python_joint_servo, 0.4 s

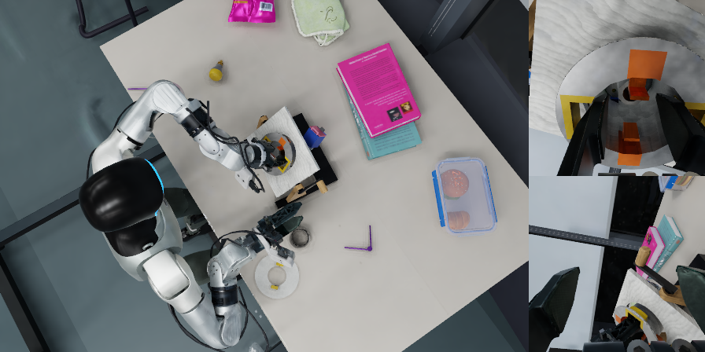R joints -13 -55 34 -53 98 -55 -36, 307 -165 216, 100 3 2, 2 -17 -99, 83. L joints -114 39 -98 -11 18 19 -61, 356 -7 149, 63 -9 -77, -17 95 -25, 40. Camera 157 -260 1229, 12 20 -97, 85 -53 0
right.servo_j([-0.229, -0.958, 0.598, -0.920, 1.702, -0.956, -0.631])
right.gripper.move(0.083)
left.servo_j([-1.989, 0.688, -1.717, -0.196, 0.309, 0.329, -1.067])
left.gripper.move(0.040)

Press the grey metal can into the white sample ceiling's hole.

left.servo_j([-1.974, 0.676, -1.727, -0.173, 0.313, 0.326, -1.058])
left.gripper.move(0.060)
